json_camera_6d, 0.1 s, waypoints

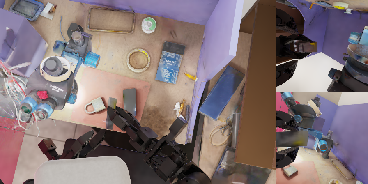R -78 54 1058, -69 -64 33, 41 3 91, 43. L -127 126 1076, 64 -72 -27, -41 -2 -91, 70. Camera 1254, 0 -17 -99
{"right": {"position": [-0.078, 0.054, 1.058], "rotation": [0.596, -0.767, -0.238, 0.407, 0.033, 0.913], "gripper": 0.043}, "left": {"position": [-0.127, 0.126, 1.076], "rotation": [-0.655, -0.690, 0.309, -0.406, -0.023, -0.913], "gripper": 0.070}}

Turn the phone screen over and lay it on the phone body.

{"right": {"position": [-0.076, 0.053, 1.056], "rotation": [0.596, -0.763, -0.250, 0.414, 0.025, 0.910], "gripper": 0.000}, "left": {"position": [-0.127, 0.126, 1.076], "rotation": [-0.656, -0.691, 0.303, -0.404, -0.018, -0.915], "gripper": 0.070}}
